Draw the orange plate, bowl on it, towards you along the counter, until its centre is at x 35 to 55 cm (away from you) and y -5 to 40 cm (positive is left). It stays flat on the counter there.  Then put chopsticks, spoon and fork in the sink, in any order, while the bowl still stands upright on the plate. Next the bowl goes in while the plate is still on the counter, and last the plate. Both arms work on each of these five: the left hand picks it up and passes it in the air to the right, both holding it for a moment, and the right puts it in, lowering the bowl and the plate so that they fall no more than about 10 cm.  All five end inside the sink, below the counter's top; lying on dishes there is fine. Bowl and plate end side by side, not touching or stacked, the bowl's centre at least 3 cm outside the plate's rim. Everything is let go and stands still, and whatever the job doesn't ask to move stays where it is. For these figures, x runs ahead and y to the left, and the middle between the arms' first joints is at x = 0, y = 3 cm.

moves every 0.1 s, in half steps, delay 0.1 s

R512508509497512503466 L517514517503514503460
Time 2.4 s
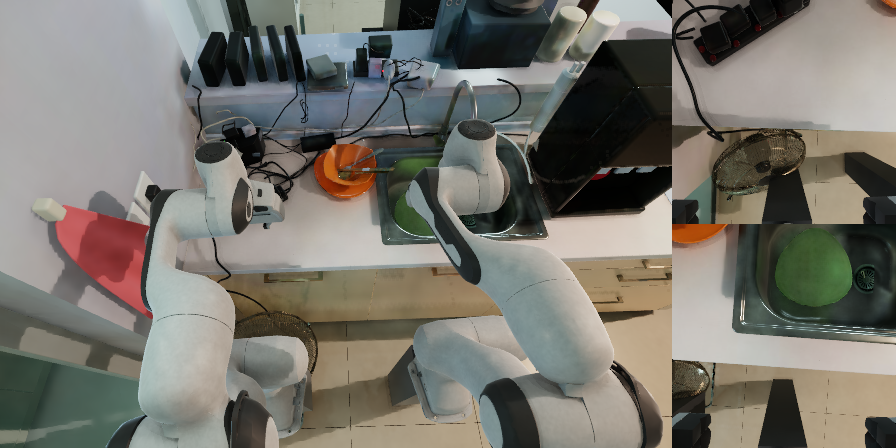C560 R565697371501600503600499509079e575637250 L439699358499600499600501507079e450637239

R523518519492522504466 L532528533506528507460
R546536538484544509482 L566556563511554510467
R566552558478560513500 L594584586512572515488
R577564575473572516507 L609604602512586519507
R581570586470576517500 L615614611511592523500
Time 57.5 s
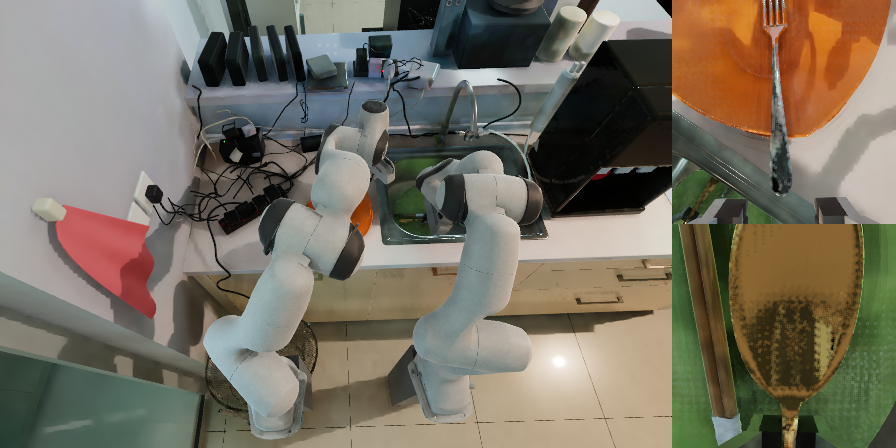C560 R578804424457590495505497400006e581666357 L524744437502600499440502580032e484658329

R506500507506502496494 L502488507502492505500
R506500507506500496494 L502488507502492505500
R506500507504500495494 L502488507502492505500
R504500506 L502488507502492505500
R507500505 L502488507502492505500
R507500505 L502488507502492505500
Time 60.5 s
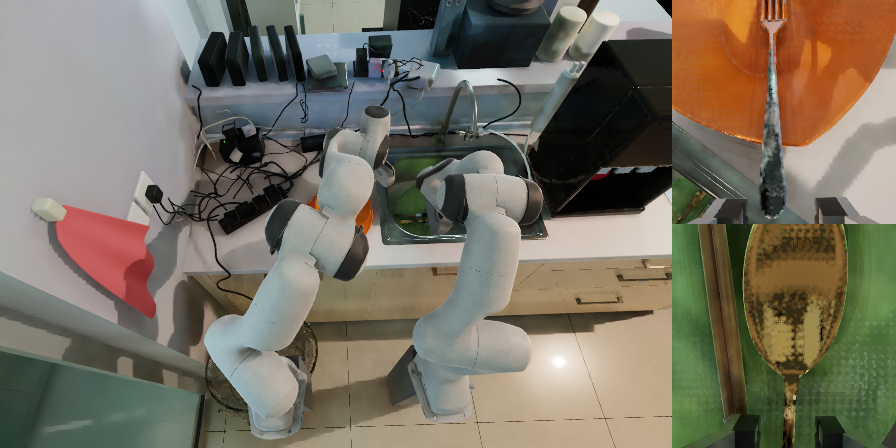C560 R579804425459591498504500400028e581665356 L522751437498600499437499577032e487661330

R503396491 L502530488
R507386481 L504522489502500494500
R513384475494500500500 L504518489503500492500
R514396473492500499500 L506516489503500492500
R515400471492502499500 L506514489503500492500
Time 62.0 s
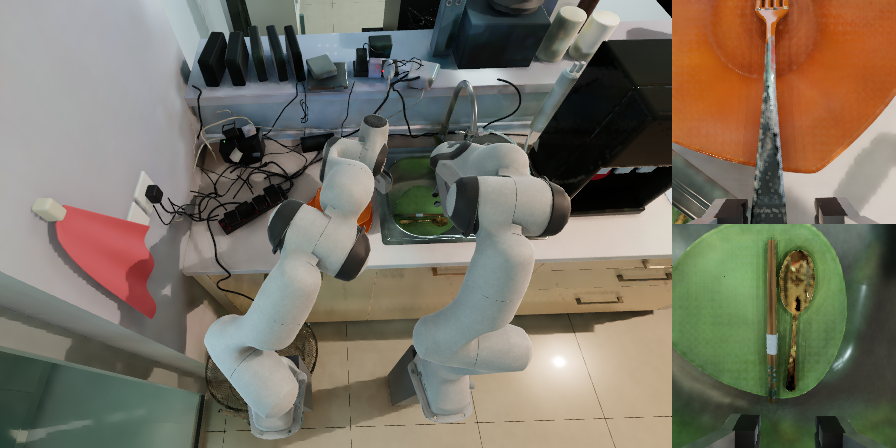C560 R583771426458591501505503400028e580646340 L521757436497600499436499577032e488662331

R506462479492500497500 L505504491500500494500
R504468478492502499500 L503500492
R504474478492502499500 L500496496
R502480477492502499500 L499492497
R501484479492502497500 L499492497
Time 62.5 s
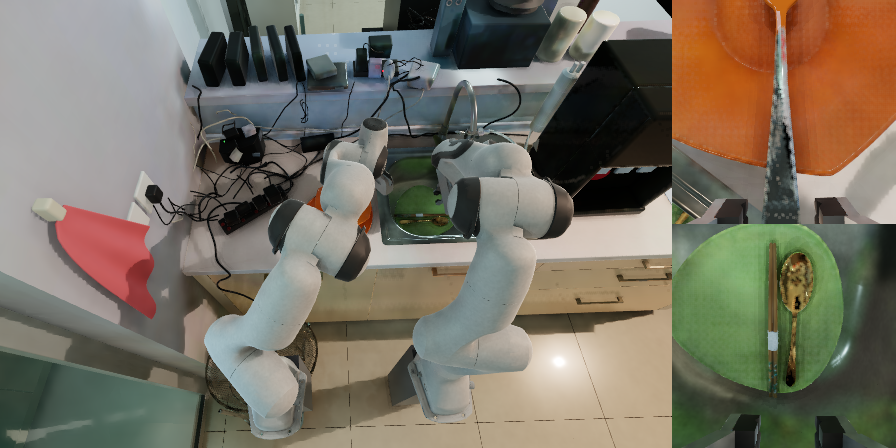C560 R583767426458591501505503400028e579645338 L522759435499600500436499577032e488662331

R501484479492502497500 L499492497
R502484482492502497500 L499492497
R502482482492502497500 L499492497
R502482482492502497500 L497492497
R502482482492502497500 L497492497
R502482482492502497500 L497494497
R504482482492502497500 L499496497
R502484484494500498500
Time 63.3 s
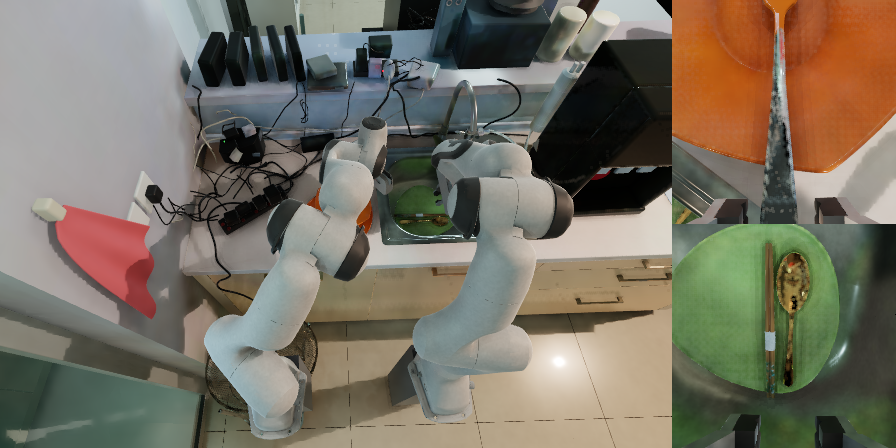C560 R583767425458591500504502400028e579645338 L522758436500600500436500577032e487661331

R500488487
R500492489
R501496492
R501498492
R502496494
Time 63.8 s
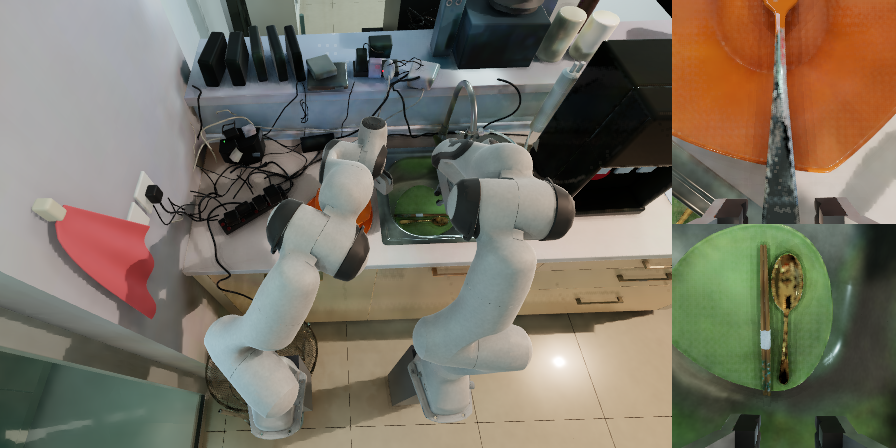C560 R583766424459591499505500400028e579644337 L522758435500600500436500577032e487661330

R502496494
R502496494
R502496494
R500496494
R500496496
R499496497
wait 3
R501490492500496500517 L498500499500500500468
R499480487500492500517 L498500499500500500468
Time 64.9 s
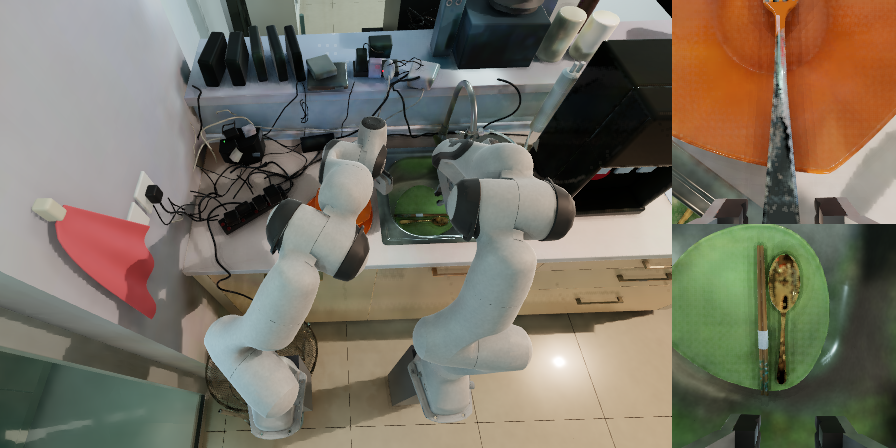C560 R583765424459591498505500400031e579643336 L522758435500600500436500577024e487661330

R498458478501484503511 L500500500500500500484
R496442471503476503500 L500500500500500500485
R496430464505470504500 L500484500499500504485
R497426461506466502500 L498470499495500507485
R498426459506466502500 L498438495491504514490
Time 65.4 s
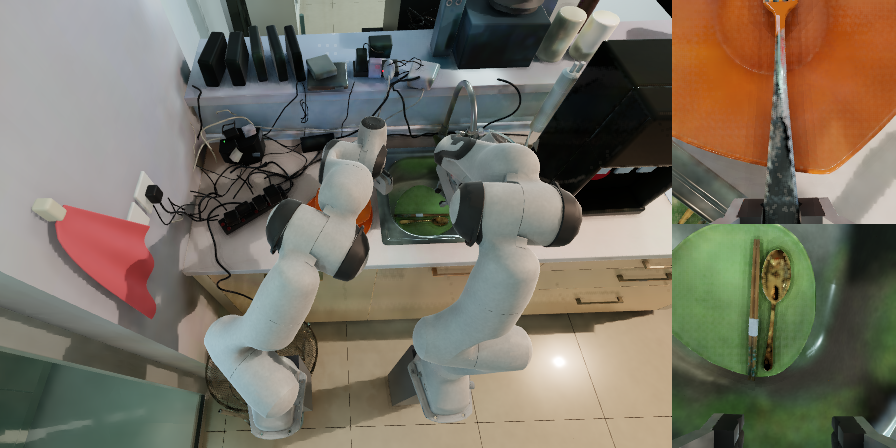C560 R583757420459591492515499401045e578640331 L522757435500600499436501577015e487661330

R498428459508466503500 L497410497489508519490
R496432460507466505500 L491400478491536524490
R493434461507466505500 L484404456497564526490
R483436464505468504500 L481424431501590526490
R476438468505468504500 L480440410502602522490
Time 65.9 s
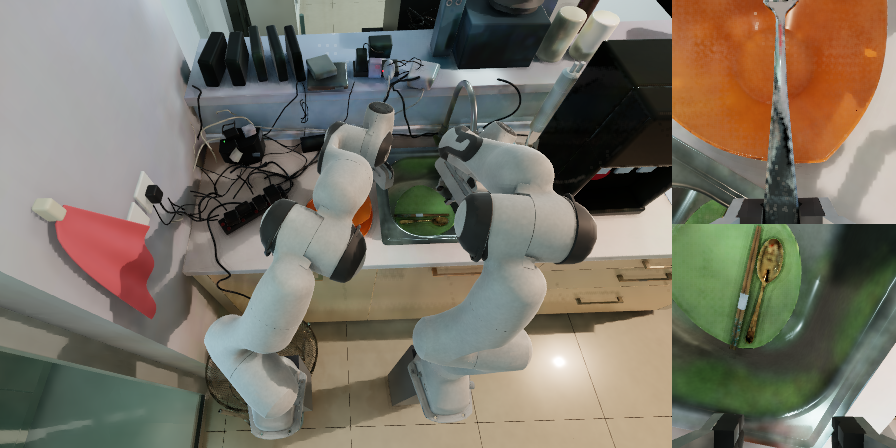C560 R582744412460590485534500406045e577634320 L522743431492599493453502588015e485656327

R463442473506472502500 L479456401501608520490
R450448479506474502500 L479466401503612516490
R437458485504480501500 L477476413506614513490
R428466488503484503500 L476482425507614509490
R425474496501488503500 L480492439510614508490
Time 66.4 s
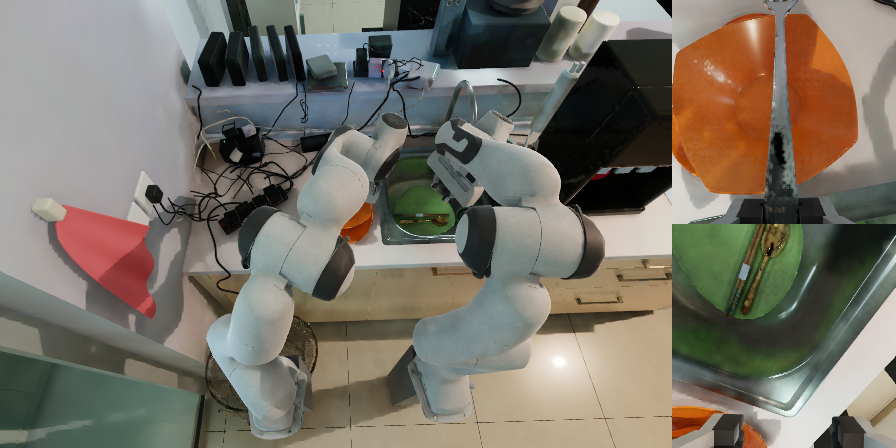C560 R574733407461590480547501412045e576631312 L520736415483598502521501598015e478643314

R423480499500494500500 L481498448511614506490
R420484502 L484502456511614506490
R419484504 L485504460509612503490
R418484504499500502500 L485504465509612503490
R419482506 L485502467509612503490
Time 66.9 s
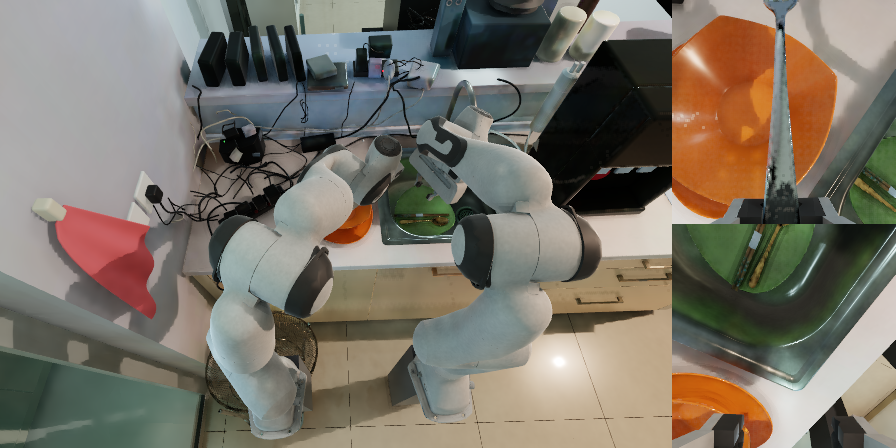C560 R561729406463590478551499414045e573630310 L519736406490598516581498559015e469636305

R419486504 L485502467511614504490
R420490502 L487500465511614504490
R423498499502502507500 L490500464510612502490
R427506496502502507500 L492502463506610500490
R433516492504504508500 L492502463506610500490
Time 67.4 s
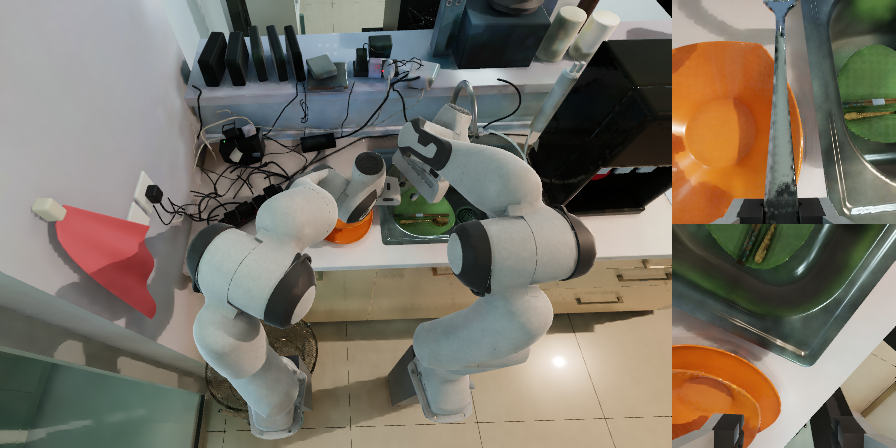C560 R548727405465590475552497414045e571630308 L518738400504597522599498488015e463632300

R438522488504504506500 L492502463506610500490
R445528486506504507500 L495500468507600498490
R452528486506504507500 L496500471507590498490
R459528491506504507500 L498498478507574498490
R464528493506504507500 L499498485506560500490
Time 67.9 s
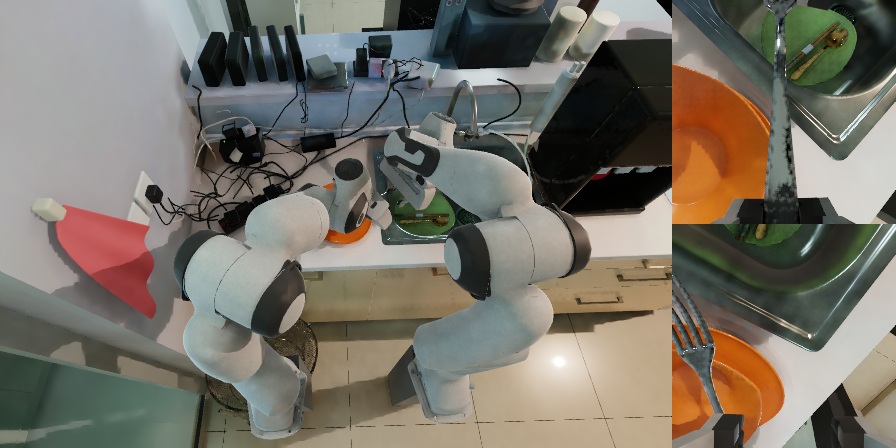C560 R539732401465590475552496415045e569630308 L517739393519597516570498429015e459631297

R469528497504504506500 L500496489504542500490
R470528500504504506500 L500496494502528501490
R473528505504504506500 L501496498500516500490
R474526507505506508500 L500494500500508500490
R475524510504506508500 L501494503
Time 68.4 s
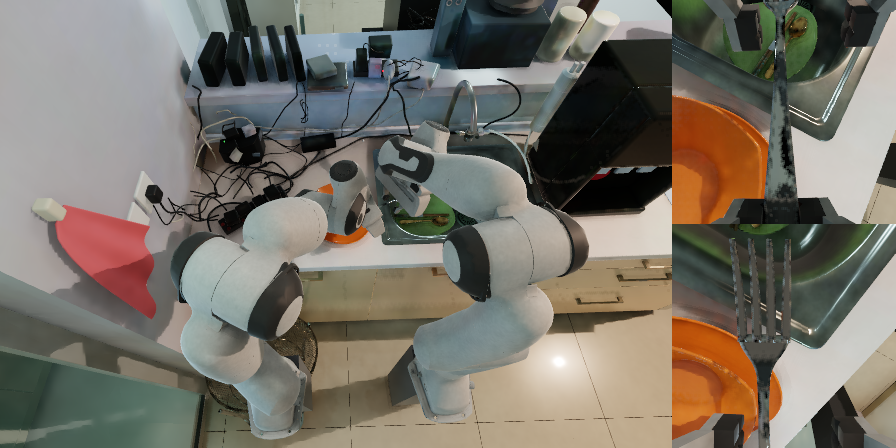C560 R536736398465590475552496415045e569630308 L517739390522597513551500414015e458630296

R477522511504504508500 L499494502
R480520514504504506500 L499494502
R479518516504504506500 L499494502
R481516516504504506500 L499494502
R481514516504502508500 L499494502
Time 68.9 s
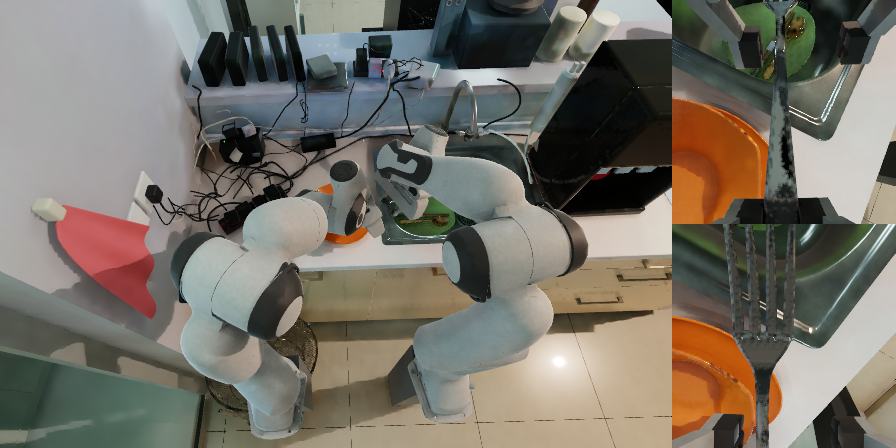C560 R536738397465590475551497414045e568630308 L517739390522597513550500413015e458630295

R480512518504502508500 L499494502
R480512518504502508500 L499496502
R480512518504502508500
R480512518504502508500
R482512519504502508500
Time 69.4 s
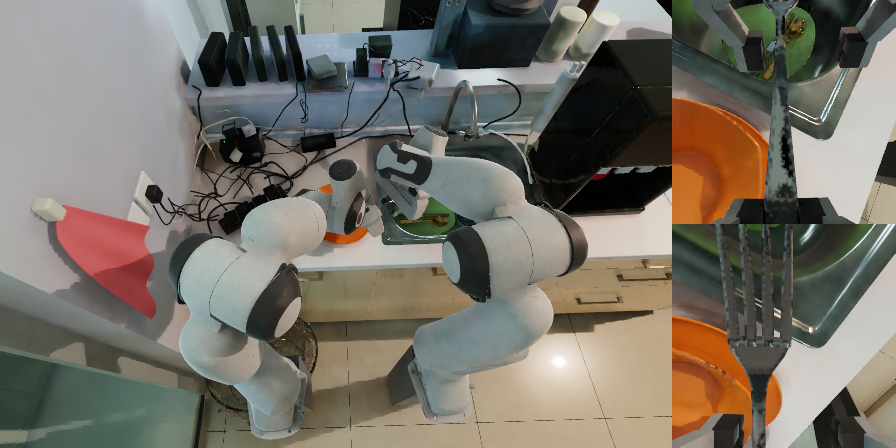C560 R535738397464590476551497414045e568630308 L516739390522597513550500413015e458630295

R486512516502502505500
R493510514
R496508511
R498504512
R498502512
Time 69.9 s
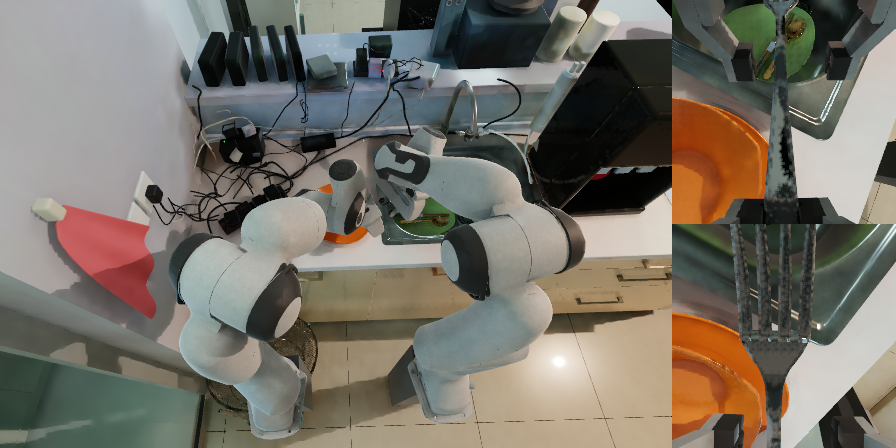C560 R534739398463590477550498413045e568630309 L516739390522597513550500413015e458630295

R498502512
R498502512
R498502512
R498502512
R498502510
R499502508
R500502506
R502500505
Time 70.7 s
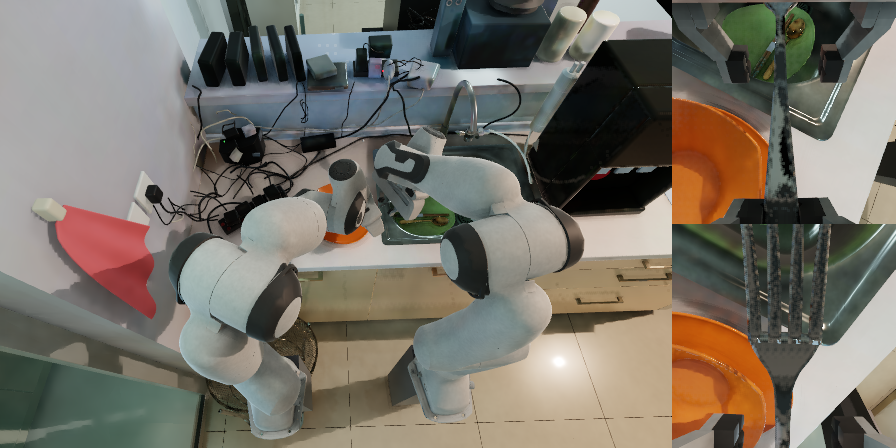C560 R533740399462590477550499413045e568630310 L517738390522597513550500413015e458630295

R502500505
R502498505
R501498503
R501498503
hold
R505492504
R509486505
R509486505
R506490500
R505492498
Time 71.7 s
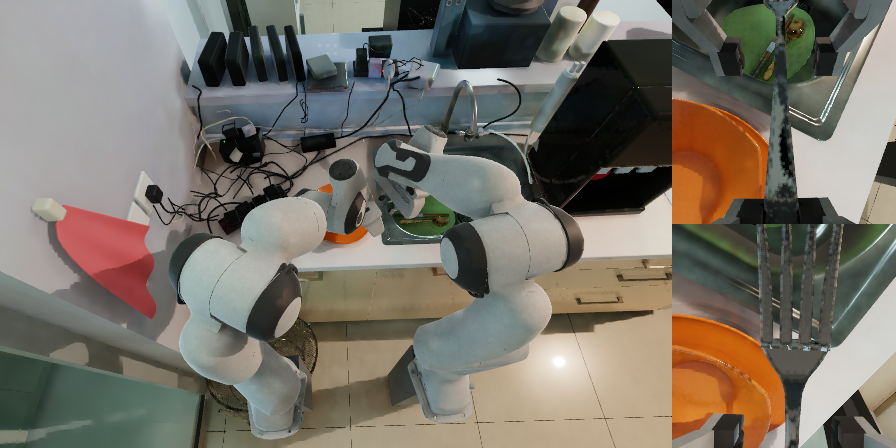C560 R534739400462590478550500413045e568631310 L517738390522597513550500413015e458630295

R502494494
R502494494
R502494494
R502494494
R502494494
R504494495
R504494495
R503494497
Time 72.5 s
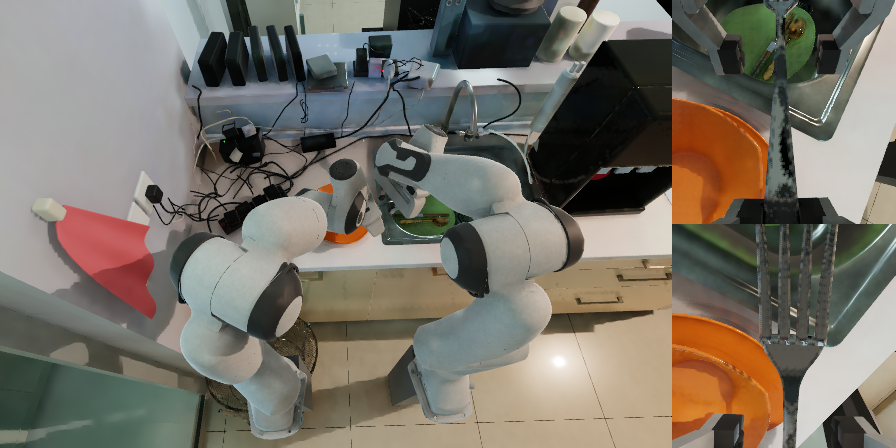C560 R534739400462590477550500413045e568631310 L517739391522597513550500413015e458630295

R503496497
R501496496
R501496496
R501496496
R503496497
R503496497
R503496499
R503496499
hold
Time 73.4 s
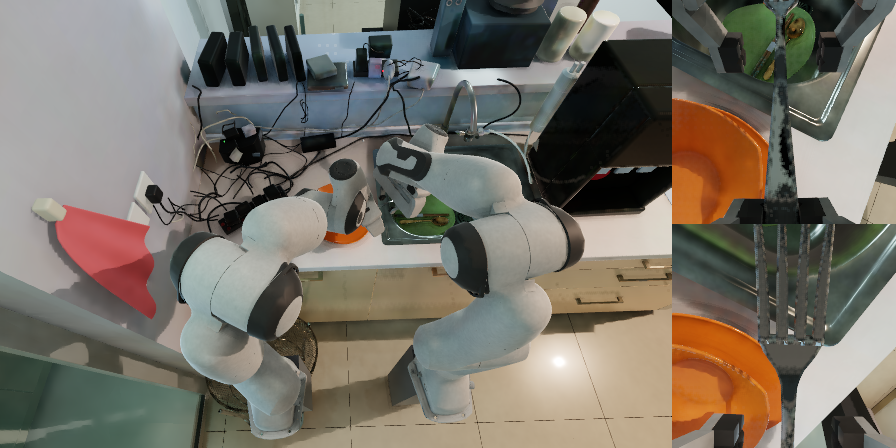C560 R534738400461589477550499413045e568631310 L517739391522597513550500413015e458630295

hold
hold
hold
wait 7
R501502496
hold
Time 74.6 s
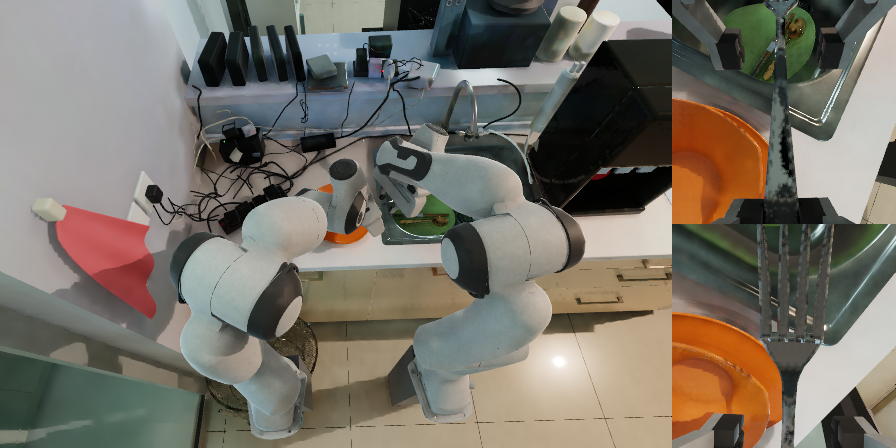C560 R534738400462589477550499414045e568630310 L517739391522597513550500413015e458630295

R501502498500500500460
R501502498500500500460
R501502498500500500471
R501502498500500500492
R501502498500500500494
